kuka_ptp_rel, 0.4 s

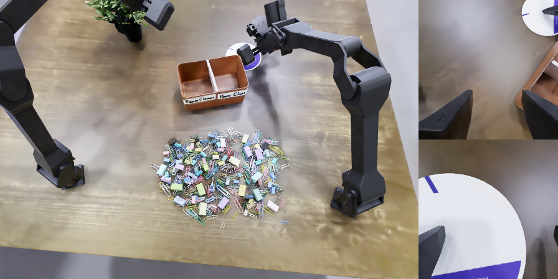R joints -42 137 103 -17 -5 -13, 533 -124 20, 53 35 -77, 63 -77 9, 86. L joints 40 109 116 -65 4 6, 404 167 248, 43 -31 -85, -59 -81 0, 38. Camera -108 -23 678, 37 4 -93, 9 -100 0

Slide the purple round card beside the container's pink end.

R: PTP_REL {A1 -1.03, A2 -4.20, A3 -7.37, A4 2.71, A5 -0.06, A6 -0.06}
L: GRIP(38.6)
